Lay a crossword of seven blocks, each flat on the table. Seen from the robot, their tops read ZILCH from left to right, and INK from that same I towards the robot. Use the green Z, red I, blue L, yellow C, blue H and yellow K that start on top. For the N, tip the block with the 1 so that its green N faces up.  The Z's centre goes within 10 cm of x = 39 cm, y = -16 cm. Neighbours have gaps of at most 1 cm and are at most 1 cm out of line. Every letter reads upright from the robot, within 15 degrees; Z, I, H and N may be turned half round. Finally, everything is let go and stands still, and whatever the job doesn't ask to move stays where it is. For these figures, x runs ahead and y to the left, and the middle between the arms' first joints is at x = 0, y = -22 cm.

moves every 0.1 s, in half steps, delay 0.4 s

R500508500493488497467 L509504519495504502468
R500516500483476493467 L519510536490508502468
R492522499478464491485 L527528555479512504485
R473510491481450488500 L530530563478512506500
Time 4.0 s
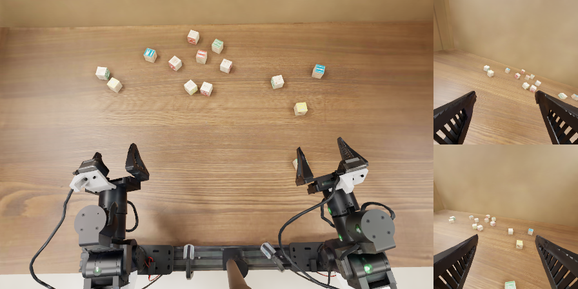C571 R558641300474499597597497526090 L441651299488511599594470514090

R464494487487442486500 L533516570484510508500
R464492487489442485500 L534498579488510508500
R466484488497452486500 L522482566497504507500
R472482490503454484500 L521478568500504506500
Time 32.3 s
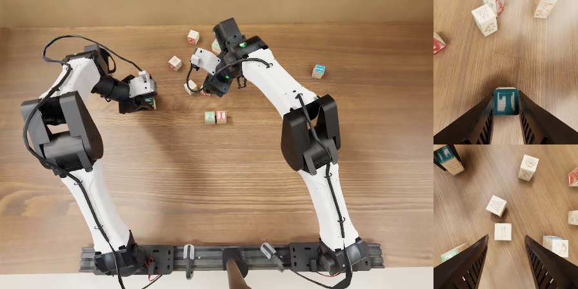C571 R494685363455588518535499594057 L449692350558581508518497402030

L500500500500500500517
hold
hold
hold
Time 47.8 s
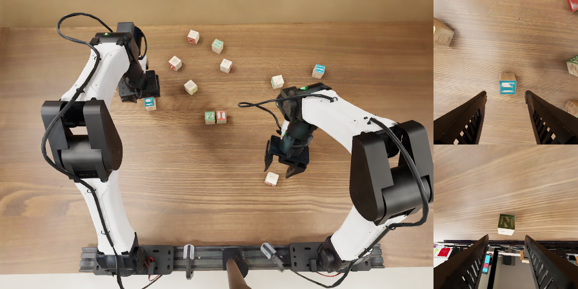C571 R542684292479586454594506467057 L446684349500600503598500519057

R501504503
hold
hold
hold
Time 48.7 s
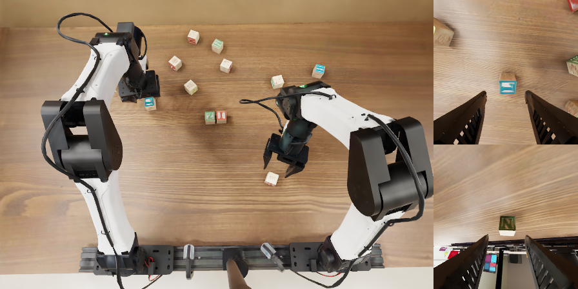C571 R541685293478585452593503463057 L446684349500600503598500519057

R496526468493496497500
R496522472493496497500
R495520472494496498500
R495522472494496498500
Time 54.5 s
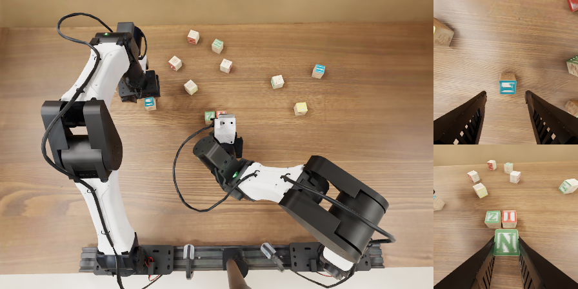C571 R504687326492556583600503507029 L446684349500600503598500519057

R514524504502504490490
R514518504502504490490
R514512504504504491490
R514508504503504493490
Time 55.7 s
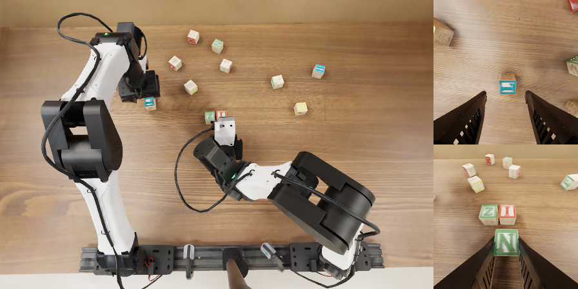C571 R505691326495556583600500506029 L446684349500600503598500519057

hold
hold
R496502516 L504508500
R496504531 L507514499498500499500
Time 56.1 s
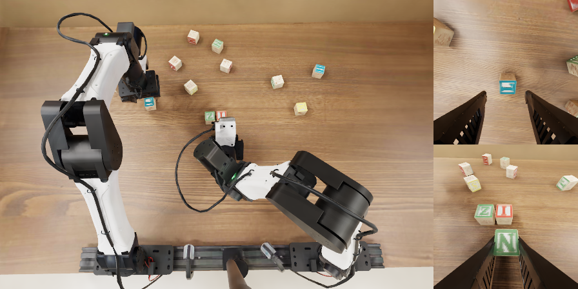C571 R506691326497555583600498505029 L446684349500600503598500519057

R494502530 L508514497
R491494531 L507524499496500500500
R488490528 L507532499494500500500
R487492525500498506490 L505540498494500500500
R488494523 L505546498492500499500
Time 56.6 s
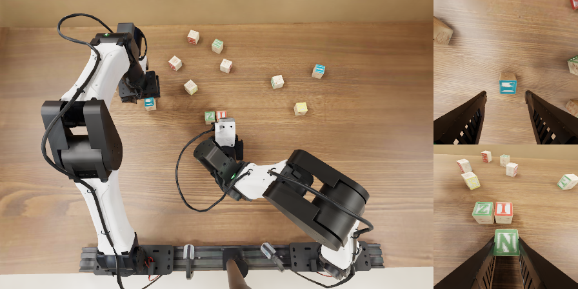C571 R506693327498556583600496505029 L446684349500600503598500519057

R488492523 L506552496491500501500
R489492521 L505550493489500500500
R490494520 L504550495491500501500
R490498518 L504550495491500501500
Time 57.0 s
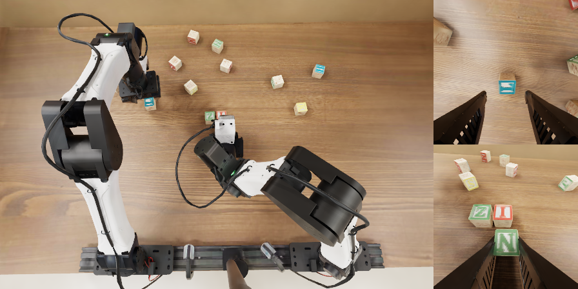C571 R506693329498556583600496505029 L447684349500600503598500519057

R491500516 L504550495491500501500
R491500516 L505548493491500501500
R492500514 L507542494492500499500
R494500515 L507538494492500499500
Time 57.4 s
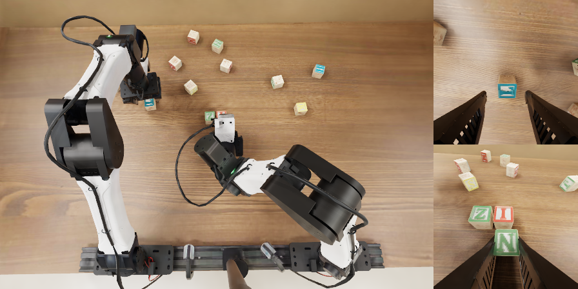C571 R505693330497555583600497505029 L447687349500600502598500518057

R495500513 L505536493492500499500
R495500513 L505536493494500500500
R494500510 L505536493494500500500
R495500507 L505530493494500500500
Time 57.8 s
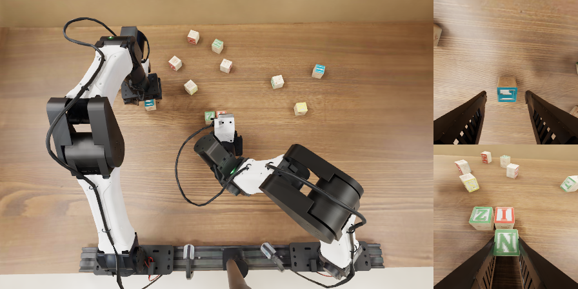C571 R505693330497555583600497505029 L447688349500600501598500518057

L504520495
L503506499
hold
hold
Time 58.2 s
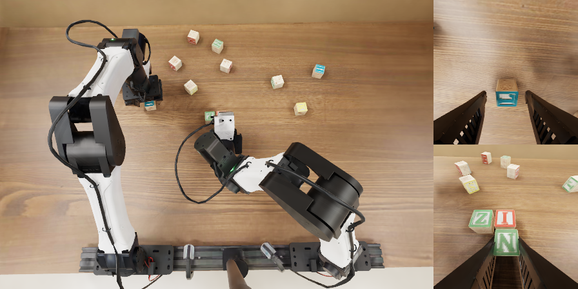C571 R505693332496555583600499506029 L447693348500600498598500518057

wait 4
R501500498500500500529 L499498502500500500464
R501500498500500500529 L499498502500500500464
R500498500500500500518 L499498502500500500483
L499498502500500500492
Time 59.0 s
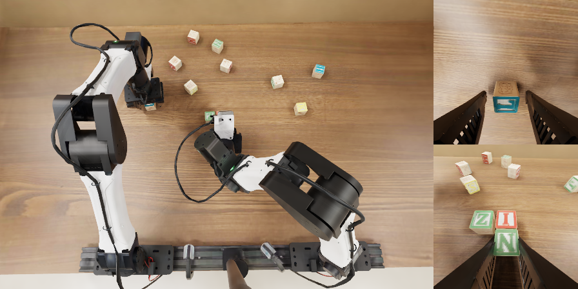C571 R504693332496556583600499506029 L447693348500600497598500518057

L499498502502500501492
L498498504502500501492
R500466500504502502500 L499466502504500500490
R500434500 L501434503511500500490
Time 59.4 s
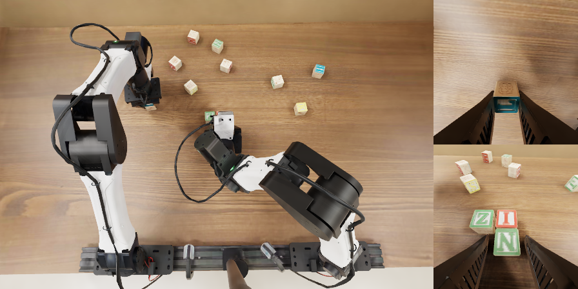C571 R504694332496556583600499506057 L447693348500600497598500518030

R500406500507500505500 L507422505513514501490
R492380508514500513500 L513414510517528501490
R502394512509516515500 L528418510519540501490
R519422512499530513500 L541426506517546501490
R535442519493542517500 L553438498513550501490
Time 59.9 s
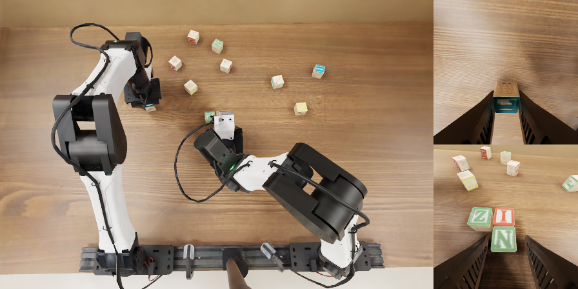C571 R506689331497558582600497506057 L448690347500600497599500517030

R547444526494548524500 L560448492510550502490
R558442533495552526500 L564456488508550501490
R560444532497552529500 L565460486508550501490
R560450532497552529500 L563464485507550503490
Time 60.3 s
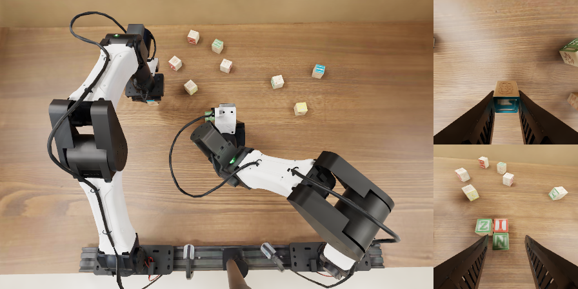C571 R508683330506563577600493498057 L454684349500600503600500499030

R559456529494550530500 L563468485506550502490
R557460528493548532500 L563470485506550502490
R556468526491548531500 L562470487506550502490
R556474526491548531500 L561470489508550501490
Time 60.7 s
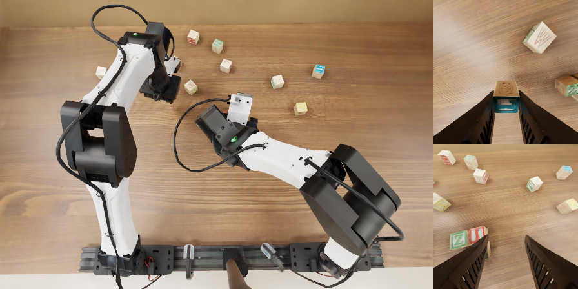C571 R521680334522571566596495473057 L465681348501600505597501474030

R555480525491546531500 L562470491508550501490
R555490523489546530500 L563470494508548501490
R557498520487544527500 L564470499508548501490
R557504520486544529500 L565470501509548499490
